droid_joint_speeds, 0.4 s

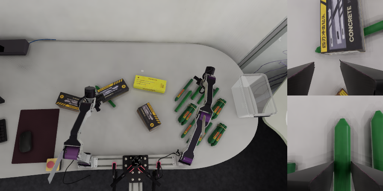R joints -20 147 125 -51 6 21, 521 -494 24, 24 -19 -95, -64 -76 -1, 25. L joints -6 95 60 -20 -2 64, 415 255 119, 59 -1 -81, -76 -36 -55, 38. Camera -7 14 1301, 33 -6 -94, -2 -100 5

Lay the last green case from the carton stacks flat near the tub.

[0.00, 0.00, 0.00, 0.00, 0.00, 0.00, 1.00, 0.00, 0.00, 0.01, 0.00, 0.00, 0.00, 0.58]
